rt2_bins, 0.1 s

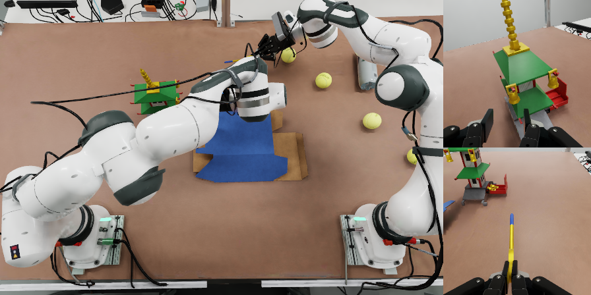R 687 -111 112, -13 82 -56, 99 15 -1, 7. L 415 142 186, 17 89 -42, 95 -26 -17, 42. Camera -81 21 1039, 35 1 -94, 0 -100 -1

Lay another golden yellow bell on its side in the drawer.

0 128 128 128 128 128 128 254 128 128 126 129 124 128 133
